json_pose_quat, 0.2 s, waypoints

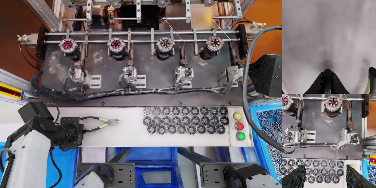R 275 -163 320, 48 2 -88, 1 -100 -1, 49. L 155 315 21, 7 -15 -99, 100 1 7, 9. Camera 151 86 636, 23 1 -97, 0 -100 -2
{"right": {"position": [0.275, -0.163, 0.320], "rotation": [0.006, -0.968, -0.006, -0.249], "gripper": 0.049}, "left": {"position": [0.155, 0.315, 0.021], "rotation": [0.076, 0.702, 0.707, -0.027], "gripper": 0.009}}

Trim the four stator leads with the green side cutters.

{"right": {"rotation": [0.006, -0.968, -0.005, -0.249], "gripper": 0.050}, "left": {"position": [0.137, 0.321, 0.020], "rotation": [0.033, 0.684, 0.728, -0.042], "gripper": 0.000}}
